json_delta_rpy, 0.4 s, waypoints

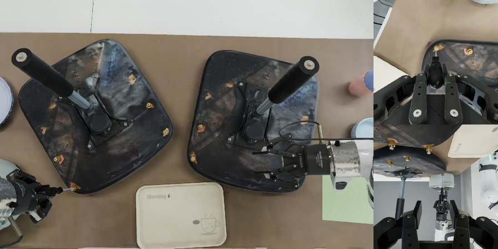R 450 -181 238, -7 91 -42, -100 -7 1, 45. L 365 371 223, -4 -3 -100, 79 61 -5, 26. Camera 450 15 874, 15 -1 -99, 1 -100 1

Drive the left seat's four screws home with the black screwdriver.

{"right": {"position": {"x": 0.0, "y": 0.0, "z": -0.1}}, "left": {"position": {"x": -6.4, "y": 0.7, "z": 2.4}, "rotation": {"roll": 1.5, "pitch": -2.0, "yaw": 1.9}, "grip": 0.00}}
